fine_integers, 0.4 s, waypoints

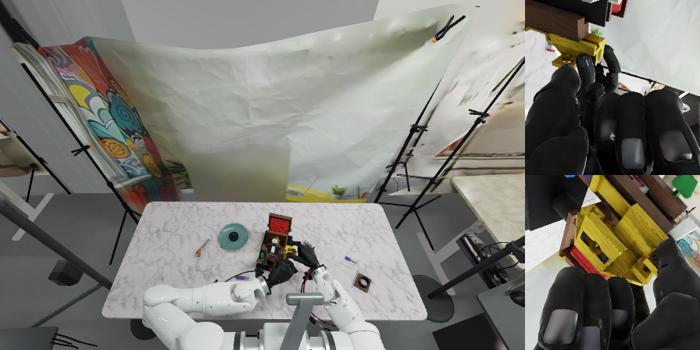R 437 -82 221, 26 97 1, -97 26 1, 29, tips 17 -133 209, 29 -158 195, 12 -122 113, 25 -126 115, 25 -115 98. L 359 -46 251, 66 -20 -72, 30 -82 49, 23, tips -12 151 189, -1 171 193, -9 130 109, -4 127 98, 8 126 85. Camera -88 66 1320, 69 -1 -73, -1 -100 1
43652,-8229,22062,-10090,13183,10229,2927,1708,-13273,20928,2948,-15850,19507,1229,-12176,11256,2531,-12570,11474,2522,-11457,9792,35883,-4583,25105,25224,6524,8951,2312,-1226,15130,18859,-141,17115,19293,-857,13031,10913,-395,12652,9774,849,12600,8533

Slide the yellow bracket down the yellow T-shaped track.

43650,-8204,20591,-10086,13194,10229,0,1679,-13296,20929,2946,-15857,19512,1229,-12176,11256,2521,-12570,11463,2503,-11465,9773,35868,-4582,25100,25233,6520,8950,2659,-1171,15176,18830,-99,17033,19254,-858,13031,10911,-396,12652,9772,848,12600,8532
